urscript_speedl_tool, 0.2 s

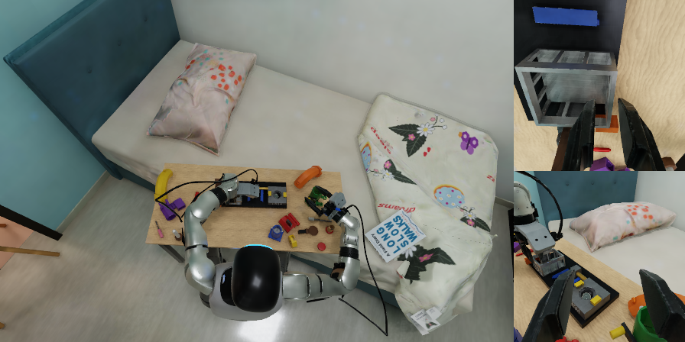R 226 937 425, -70 0 71, 71 0 70, 60. L -78 1072 458, -1 100 3, -2 3 -100, 21. Camera 1226, 2 87 48, 100 -2 0

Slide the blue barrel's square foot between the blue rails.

speedl(in_tool([0.000, 0.000, 0.000, 0.00, 0.00, 0.00]), a=5) # right
rq_move(61) # right
speedl(in_tool([0.057, 0.062, -0.159, 0.00, 0.66, -0.23]), a=5) # left
rq_move(83) # left
